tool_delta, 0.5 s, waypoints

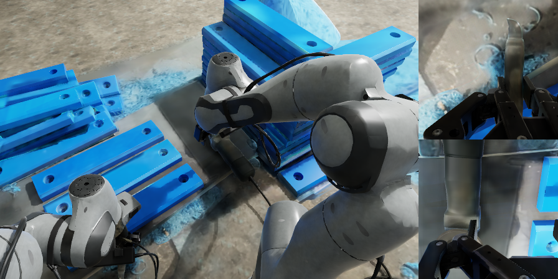R 14 773 676, -8 99 8, -81 -1 -59, 87. L -252 862 319, -1 100 -3, -99 -1 -10, 24. Camera 939, 0 76 65, 100 0 0

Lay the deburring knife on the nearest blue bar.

R500500500500500500501 L415519496491517559476
